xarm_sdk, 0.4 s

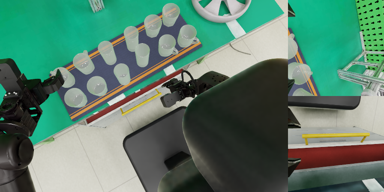R 284 -91 -78, 31 34 -89, 94 -2 33, 53. L 494 316 222, 77 -24 -59, -31 -95 -1, 107. Camera 156 105 828, 17 -9 -98, -47 -89 0
right.set_servo_cartesian([283.9, -90.6, -77.7, 159.7, -19.1, 95.7])
right.set_gripper_position(422)
left.set_servo_cartesian([494.1, 315.6, 222.4, -179.3, -53.6, -18.4])
left.set_gripper_position(850)

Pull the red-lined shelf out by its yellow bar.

right.set_servo_cartesian([290.2, -72.5, -138.7, 161.0, -17.2, 97.9])
right.set_gripper_position(400)
left.set_servo_cartesian([483.8, 331.6, 225.6, -179.8, -49.3, -20.4])
